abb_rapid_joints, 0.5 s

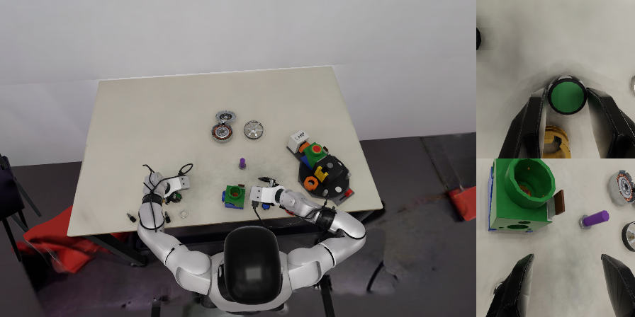R joints -51 -70 54 -33 35 35 13, 307 -62 115, 56 57 -60, 81 -22 55, 60. L joints -67 58 -84 48 -31 3 -66, 327 250 16, 6 -25 -97, -97 -26 0, 31. Camera -100 35 1049, 49 -3 -87, -5 -100 0
T_ROB_R: MoveAbsJ [-50.7,-70.1,54.4,-33.0,35.0,34.5,12.5], vmax, fine, tool0;
T_ROB_R: g_MoveTo 59.6;
T_ROB_L: MoveAbsJ [-67.0,58.2,-84.2,48.0,-31.0,2.7,-65.6], vmax, fine, tool0;
T_ROB_L: g_MoveTo 31.1;

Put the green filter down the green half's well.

T_ROB_R: MoveAbsJ [-49.7,-72.7,53.6,-33.1,35.0,32.1,13.5], vmax, fine, tool0;
T_ROB_R: g_MoveTo 60.4;
T_ROB_L: MoveAbsJ [-67.4,58.2,-84.1,48.6,-31.0,2.2,-66.3], vmax, fine, tool0;
T_ROB_L: g_MoveTo 17.7;
